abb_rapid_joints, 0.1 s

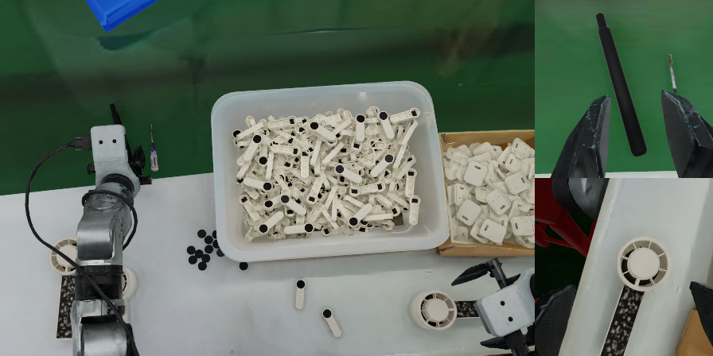R joints -32 -97 76 28 44 -64 73, 131 -294 111, -16 53 -83, 96 27 -1, 80. L joints -46 24 -6 33 -24 44 3, 442 195 26, 75 -1 -66, -1 -100 0, 32. Camera 149 -11 867, 26 -2 -97, -10 -100 0
T_ROB_R: MoveAbsJ [-32.4,-97.1,76.2,28.3,44.2,-63.7,73.4], vmax, fine, tool0;
T_ROB_R: g_MoveTo 80.4;
T_ROB_L: MoveAbsJ [-45.5,24.2,-5.6,33.4,-24.4,44.2,2.6], vmax, fine, tool0;
T_ROB_L: g_MoveTo 32.0;

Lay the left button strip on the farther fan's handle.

T_ROB_R: g_MoveTo 81.2;
T_ROB_L: MoveAbsJ [-45.6,24.4,-5.0,33.1,-24.3,44.0,3.0], vmax, fine, tool0;
T_ROB_L: g_MoveTo 32.7;
